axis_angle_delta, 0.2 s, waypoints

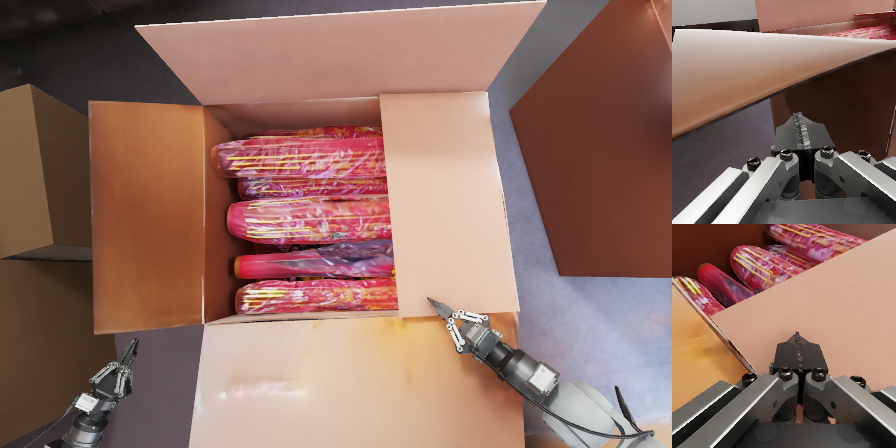R 382 -158 770, 59 67 -45, 75 -66 1, 0. L 277 529 705, 91 -38 -14, -39 -92 -1, 0. Camera 444 8 1506, 14 5 -99, 0 -100 -5

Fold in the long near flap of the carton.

right position: -0.3 0.0 -0.7; rotation: -0.38 0.92 0.01 0.7
left position: 0.0 0.0 -0.5; rotation: -0.90 0.43 -0.05 0.6
